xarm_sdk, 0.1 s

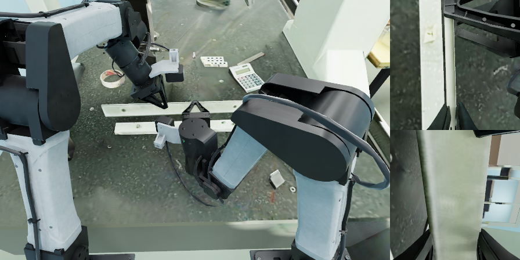R 363 -12 116, 99 1 -10, 10 2 99, 38. L 374 71 135, -9 -47 -88, -99 0 10, 7. Camera -81 4 569, 64 -2 -77, -3 -100 1
right.set_servo_cartesian([363.3, -12.3, 116.1, 95.9, 0.9, 90.7])
right.set_gripper_position(326)
left.set_servo_cartesian([373.8, 71.2, 134.7, 173.2, -28.1, -86.5])
left.set_gripper_position(58)

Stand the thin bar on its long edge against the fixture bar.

right.set_servo_cartesian([362.9, -11.4, 116.7, 95.8, 0.8, 91.0])
right.set_gripper_position(0)
left.set_servo_cartesian([376.0, 71.9, 132.9, 173.9, -28.1, -86.8])
left.set_gripper_position(0)
